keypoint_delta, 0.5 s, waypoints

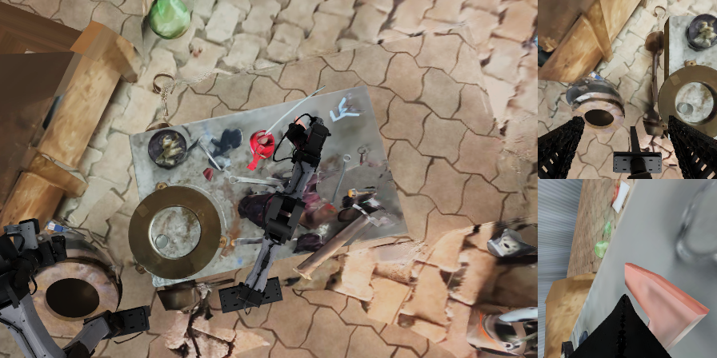R 85 1443 469, -34 57 75, 55 76 -34, 0. L -618 1150 33, -11 89 43, 98 2 22, 94. Camera 1457, 0 98 18, 100 0 0

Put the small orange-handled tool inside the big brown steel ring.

R521499481508515492509513490 L500500500
